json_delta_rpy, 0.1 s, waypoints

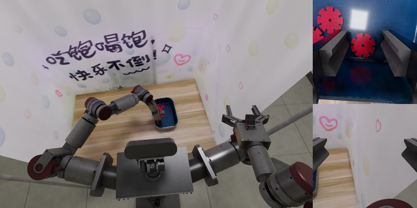R 144 -366 569, 88 -24 -42, -19 -97 17, 82. L 350 -71 24, 3 -21 -98, -99 -14 0, 39. Camera -141 -13 1171, 48 -3 -88, -9 -100 -1

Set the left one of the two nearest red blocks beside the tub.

{"right": {"position": {"x": 0.2, "y": -0.4, "z": -0.6}, "rotation": {"roll": -0.1, "pitch": 0.1, "yaw": -0.1}}, "left": {"position": {"x": 0.0, "y": 0.0, "z": -2.0}, "rotation": {"roll": -0.2, "pitch": -0.1, "yaw": -0.1}, "grip": 0.50}}
